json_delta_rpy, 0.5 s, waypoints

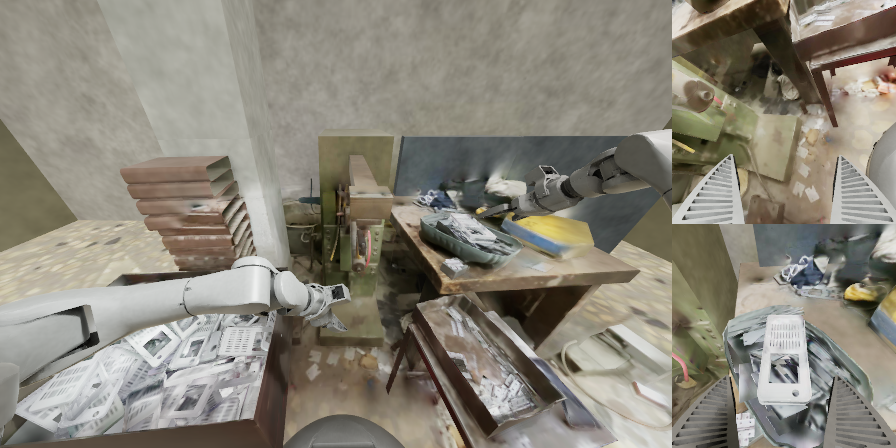R 672 -583 1063, 69 -2 -72, -7 -100 -4, 114. L 457 10 832, 46 -39 -80, -89 -20 -42, 114. Base. Camera 42 24 1405, 86 -1 -50, -1 -100 0

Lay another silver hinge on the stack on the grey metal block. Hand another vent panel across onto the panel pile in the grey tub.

{"done": true}
